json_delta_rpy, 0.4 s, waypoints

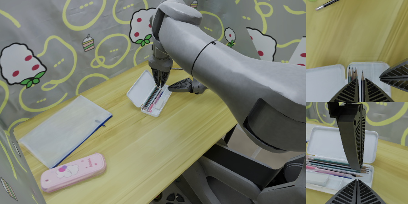R 525 -31 27, 70 55 -46, 62 -79 0, 0. L 564 2 43, 3 -3 -100, -91 -42 -1, 9. Camera 8 511 722, 53 -44 -73, -63 -77 1

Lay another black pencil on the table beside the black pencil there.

{"right": {"position": {"x": -0.6, "y": -0.8, "z": -2.7}, "rotation": {"roll": -0.2, "pitch": 0.3, "yaw": -0.1}}, "left": {"position": {"x": -1.7, "y": -2.0, "z": -7.6}, "rotation": {"roll": -0.2, "pitch": 0.4, "yaw": 0.2}}}
